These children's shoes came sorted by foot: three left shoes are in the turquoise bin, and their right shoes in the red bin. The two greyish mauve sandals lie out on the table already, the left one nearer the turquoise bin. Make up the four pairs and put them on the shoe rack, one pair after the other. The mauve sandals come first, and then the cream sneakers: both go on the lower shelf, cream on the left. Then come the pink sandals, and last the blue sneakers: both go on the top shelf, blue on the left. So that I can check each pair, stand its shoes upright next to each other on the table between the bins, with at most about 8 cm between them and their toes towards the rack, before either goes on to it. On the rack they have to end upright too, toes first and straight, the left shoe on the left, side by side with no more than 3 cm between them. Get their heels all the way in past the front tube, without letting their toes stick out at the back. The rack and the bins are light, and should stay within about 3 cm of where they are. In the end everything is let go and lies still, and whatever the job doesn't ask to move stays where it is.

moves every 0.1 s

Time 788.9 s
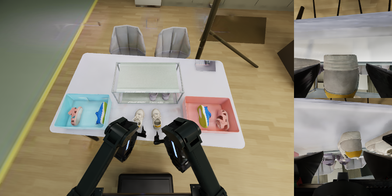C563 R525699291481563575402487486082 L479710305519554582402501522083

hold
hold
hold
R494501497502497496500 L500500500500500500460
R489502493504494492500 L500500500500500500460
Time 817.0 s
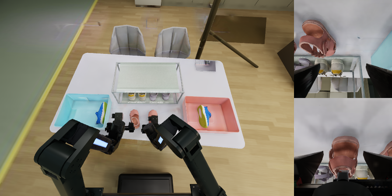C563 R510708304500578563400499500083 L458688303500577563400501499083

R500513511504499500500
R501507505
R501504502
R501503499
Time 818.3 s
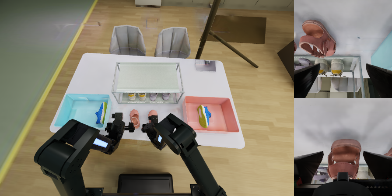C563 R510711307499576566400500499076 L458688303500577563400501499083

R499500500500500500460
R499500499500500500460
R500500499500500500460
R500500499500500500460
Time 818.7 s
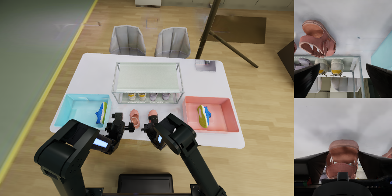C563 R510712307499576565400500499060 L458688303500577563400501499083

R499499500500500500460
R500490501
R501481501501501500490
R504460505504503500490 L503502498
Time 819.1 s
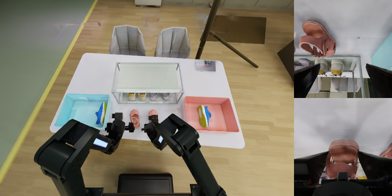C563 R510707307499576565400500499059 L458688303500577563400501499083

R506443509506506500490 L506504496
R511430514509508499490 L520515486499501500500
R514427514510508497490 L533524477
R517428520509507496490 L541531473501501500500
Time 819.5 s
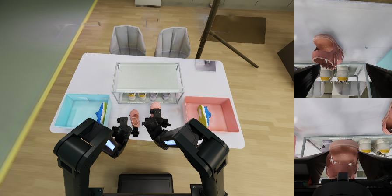C563 R513681312505568573400500507059 L467695296501579562400500502083

R518428527507505495490 L540530476
R522440541502502496490 L526518488503499499500
R524452551497500497490 L511507496503498499500
R524471558493497500490 L501500502502498500500
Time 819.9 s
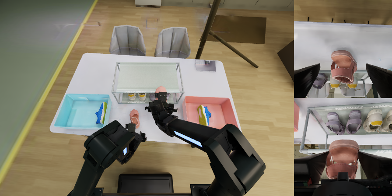C563 R520660329509566575401502510059 L476702291501577564400500502083

R525481563492495502490
R523492565492493502490
R523499565492493502490
R520507558492493501490
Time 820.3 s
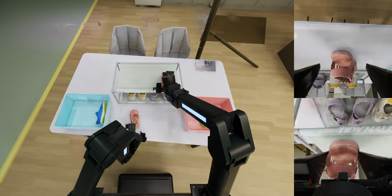C563 R530656355503572569400499505059 L476702291501577564400500501083

R518512551493494500490
R510515531495495499490
R503515516497497499490
R499510507
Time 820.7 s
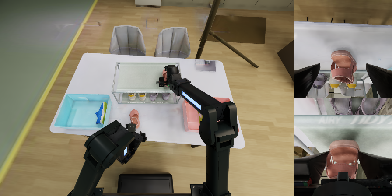C563 R534662366501576564400500501059 L476702291501577564400500501083

R499505506
R499500505
R500497504
R500497504
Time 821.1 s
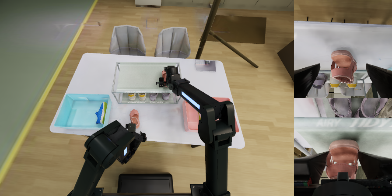C563 R534664366501577564400501501059 L476702291501577564400500501083

R500497504
R500497503
R500498502
R500499502
R500499502
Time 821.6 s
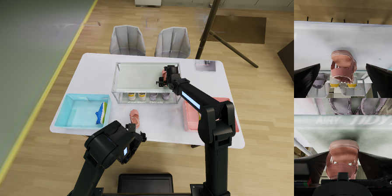C563 R534663367501576565400500501059 L476702291501577564400500501083

hold
hold
hold
hold
R500500500500500500525 L501503505501499499500
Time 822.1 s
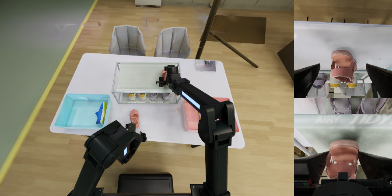C563 R534663367500576565400500501060 L476702292501577564400500501083

R500500500500500500525 L502506511503497499500
R500499495500500500521 L503512521505495500500
R500500489 L503516528506493501500
R500498478 L500516529506491500500
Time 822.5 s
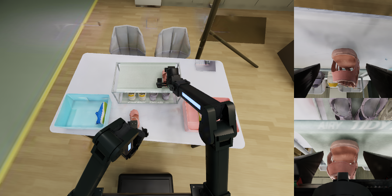C563 R534664364501577564400500500082 L478706300497572569400501495083

R499494473 L496515525506491500500
R498489466 L493514521505491501500
R499486462 L494513519504491501500
R499486469 L495509512503494501500
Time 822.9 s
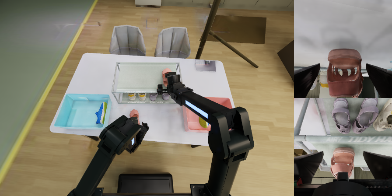C563 R534661351500577564400500499082 L477710309489567573401501484083

R499487478 L495507505501496501500
R501493489 L495505500
R501496495 L497504500
R501498498 L497504498
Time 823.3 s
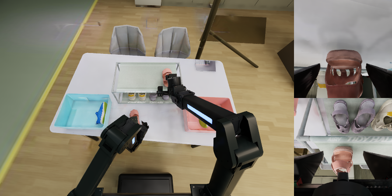C563 R533659348500576565400500500082 L477711310487567573402501482083

R501499498 L497504498
R501498498 L497503498
R501498498 L497503498
R501498499 L498502499
L498502499
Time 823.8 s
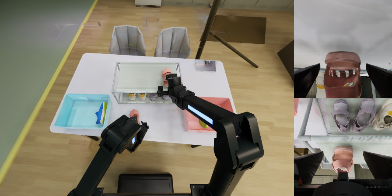C563 R534658348500576565400500500082 L476711310487567573402501482083

hold
hold
hold
hold
R507503492497506503500 L500500500500501500460
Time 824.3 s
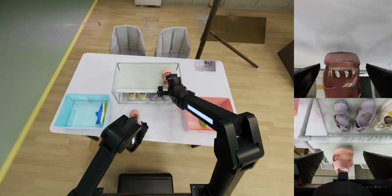C563 R534658347501576565400500501082 L476712309487567573402500482076

R515505485494512506500 L501500500500501500460
R532511474488527513500 L501500500500500500460
R545515466483539517500 L501500500500501500460
R548517467482546518500 L501500500500501500460
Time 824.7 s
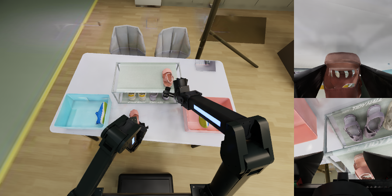C563 R546662338509586551408488537082 L476712309487567573402500482056

R545517471483549518500 L501500500500500499460
R543516478485552517500 L501493500
R543519479484555516500 L502486501
R544519478485557514500 L504466506501498500490
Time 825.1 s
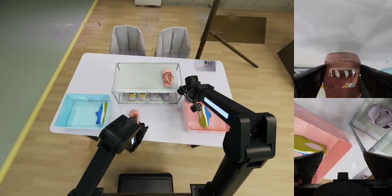C563 R561666332515594529446483582082 L475710309487567573402500482056

R544518477486558513500 L507449512503497499490
R542518475487558511500 L509434515502496498490
R542517474487558510500 L510429513500496497490
R539516474487557508500 L511430510497497496490
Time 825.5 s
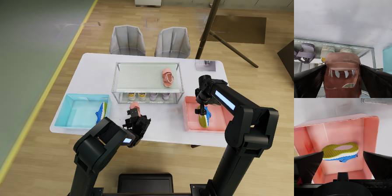C563 R580672325513599502526495597082 L480684315487566574402505479056

R536515475487555506500 L512434508495498495490
R536515475486555505500 L518440514495500497490
R537515475485557505500 L523443521495500501490
R537515475485559505500 L530459535499499507490
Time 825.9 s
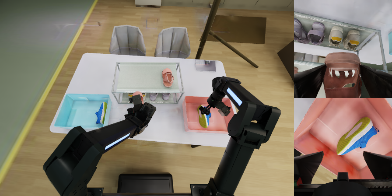C563 R595677320501599484582508557082 L488661324488569571403506477056

R536515473485559505500 L534473546502499513490
R528513475486551504500 L533490555502500513490
R520511478488542504500 L531496559501502512490
R508507484491525503500 L528498563500508505490
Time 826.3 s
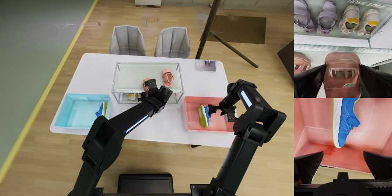C563 R608681314487596477599514500082 L503657345482566573402496480056

R499503490494512503500 L525500565499513500490
R495501493496504503500 L520505556498515497490
R495502493496502503500 L517510543498515496490
R495502493496501503500 L512514525498511498490
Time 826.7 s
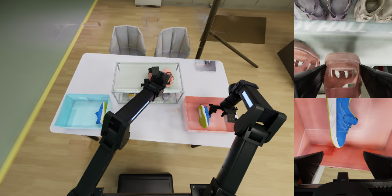C563 R609681313485596476599514493082 L509659366496567574400500495056

R495502492496501503500 L508515514498507499490
R495502492496501503500 L505510507499503500490
R496502494497501502500 L503506504
R498501497 L502501502
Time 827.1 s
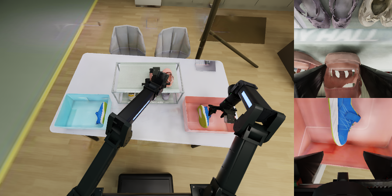C563 R608682312483595474598516492082 L511664368499568573400500499056

L502498502
L502497502
L502498502
L502499501
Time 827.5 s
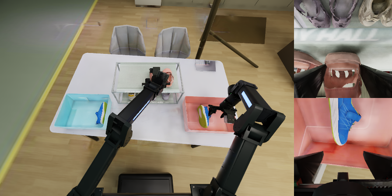C563 R607682312482595473598516492082 L511664368499568573400500499056

L502499501
L502498501
L502499501
hold
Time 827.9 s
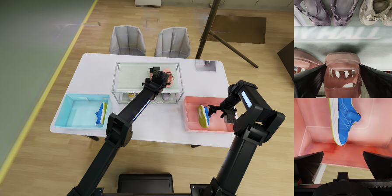C563 R607682312482595473598516492082 L511664369499568574400500499056

hold
hold
hold
hold
L500499500500500500522
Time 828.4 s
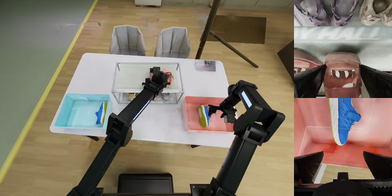C563 R607682312482595473598516492082 L511664369500568574400500499057

L500499500500500500522
L500500500500500500519
hold
hold
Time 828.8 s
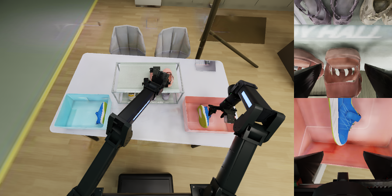C563 R607682312482595473598516492082 L511663369500568574400500499077

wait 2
L499501494
L499501489
L500494480
L503486474503500498500
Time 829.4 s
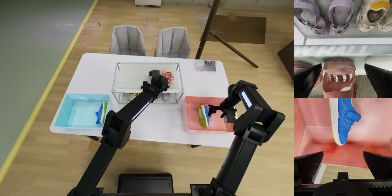C563 R607682312482595473598516492082 L510666364499570572400498500077

L500482467503500498500
L495481464
L474482472498499499500
L457484481493500500500
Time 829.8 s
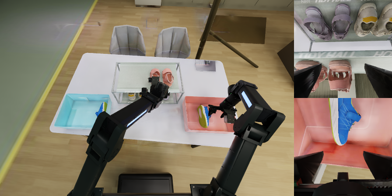C563 R607682312482595473598516492082 L506662349501571570400499502077

L436492488488501501500
L426500488485503501500
L423508484483505500500
L423511481482506498500
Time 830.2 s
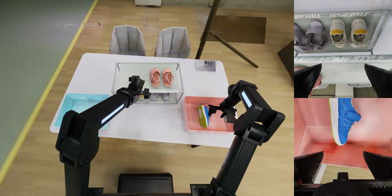C563 R607682312482595473598516492082 L478663344502584555400500504077

L426513481484506496500
L430514481486505494500
L433516483488504492500
L434517485490503490500
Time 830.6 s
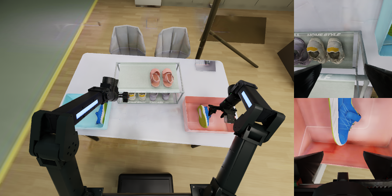C563 R607682312482595473598516492082 L449669338510591539401509506077

L434520487491502488500
L435525487491502487500
L439526488493501486500
L442522491497501486500
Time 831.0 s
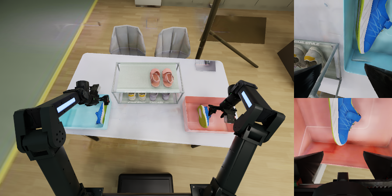C563 R607682312482595473598516492082 L426678334522593531403522503077

L458515493499501489500
L474509494500501491500
L493502498501502494500
L503498500501502496500
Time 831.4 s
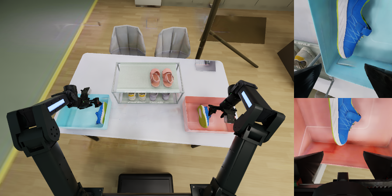C563 R607682312482595473598516492082 L412683333531590531405532502077

L504497500
L504497500
L504497499
L503498499
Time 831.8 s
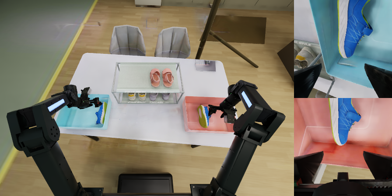C563 R607682312482595473598516492082 L413683333532590531406533502077

L503498499
L502498500
hold
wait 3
R498507499 L500506502500500500506
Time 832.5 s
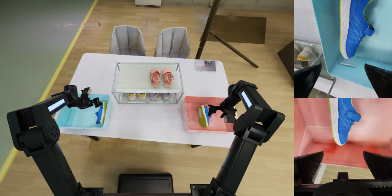C563 R607682311482595473598516492082 L413683332533589530406534503078

R497514498498499501500 L500513503500500500506
R495526498497499501500 L500528506
R493534498497499501500 L500541507
R493534498 L500543507
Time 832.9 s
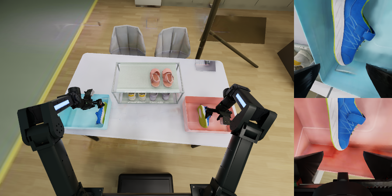C563 R606690310481593469598518492082 L413691334533589530406534503083

R495530498 L499539507
R497526499 L498531507
R497525499 L498528506
R497524499 L498524504
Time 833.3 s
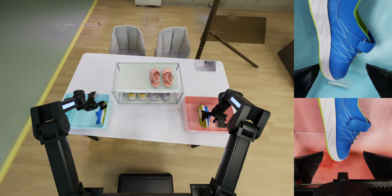C563 R604702308481593469598518492082 L413704337533589530406534503083

R497523499 L498522503
R498517499 L498516501
R498512500 L498510501
R499505501 L499506500
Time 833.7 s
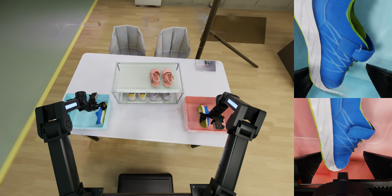C563 R603707308481593469598517492082 L413708337533589531406534503083

R499503501 L499505500
L499505498
L499505498
L499505498
L499505498
